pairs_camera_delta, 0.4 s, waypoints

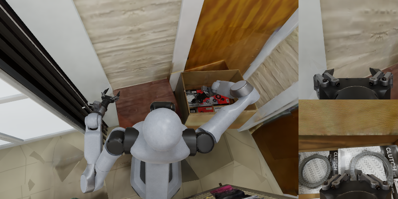R 378 27 1412, -48 39 78, 0 -89 45, 13. L -260 -71 1175, 29 -69 67, 96 24 -17, 90. Camera 1165, -2 -45 -89

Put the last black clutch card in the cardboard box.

R: position x=-20 y=-3 z=+38 rotation rx=+0.0 ry=+0.2 rz=-0.1 grip=-13
